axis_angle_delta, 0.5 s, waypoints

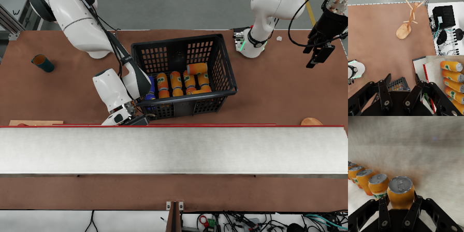R 782 -80 369, 79 45 -41, 49 -87 0, 67. L 430 488 483, 24 7 -97, 95 -24 21, 77. Camera 830 11 1019, -32 -1 -95, 0 100 -1

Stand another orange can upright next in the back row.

right position: -0.1 0.6 -2.1; rotation: 0.84 0.09 0.54 0.1; gripper: 2.6
left position: 0.0 0.0 0.0; rotation: -0.37 -0.60 -0.71 0.1
